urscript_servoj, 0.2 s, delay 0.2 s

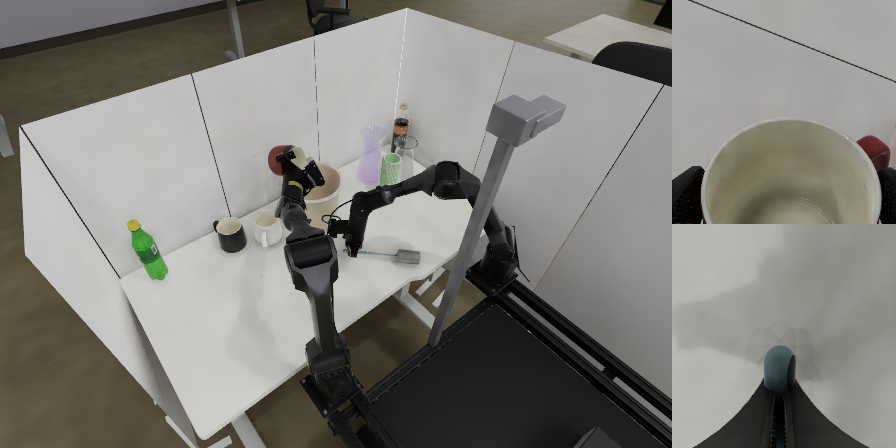R joints 43 126 -87 -1 50 -7, 315 3 28, 5 9 -100, 79 -62 -2, 1. L joints -18 99 -68 35 -29 39, 490 87 331, 83 -56 -5, -24 -27 -93, 84. Camera -351 527 1049, 57 -39 -72, -57 -82 0
servoj([0.7421, 2.1907, -1.5224, -0.0112, 0.8718, -0.1277]) # right
rq_move(253) # right
servoj([-0.3140, 1.7226, -1.1953, 0.6183, -0.5054, 0.6782]) # left
rq_move(41) # left

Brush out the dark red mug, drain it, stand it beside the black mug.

servoj([0.7402, 2.2039, -1.5153, -0.0024, 0.8650, -0.1432]) # right
rq_move(152) # right
servoj([-0.3333, 1.8180, -1.2980, 0.5907, -0.5466, 0.8481]) # left
rq_move(145) # left
